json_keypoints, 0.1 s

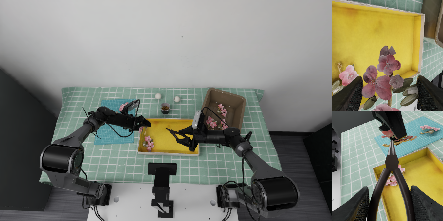R 220 -76 193, 19 88 -44, 93 -31 -21, 46. L 290 98 145, 12 -71 -70, -3 -70 71, 59. Camera -91 -25 926, 52 2 -86, 2 -100 -1
{"right": {"points": [196.5, -181.0, 246.0, 189.0, -65.5, 200.2, 250.2, -85.9, 186.2]}, "left": {"points": [275.7, 182.6, 228.3, 288.8, 69.8, 173.0, 291.1, 125.3, 116.8]}}

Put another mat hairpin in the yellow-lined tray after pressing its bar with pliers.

{"right": {"points": [198.1, -179.2, 242.8, 197.4, -66.1, 195.5, 243.5, -81.3, 184.6]}, "left": {"points": [267.6, 164.2, 246.3, 278.7, 49.2, 199.8, 280.5, 89.7, 147.4]}}
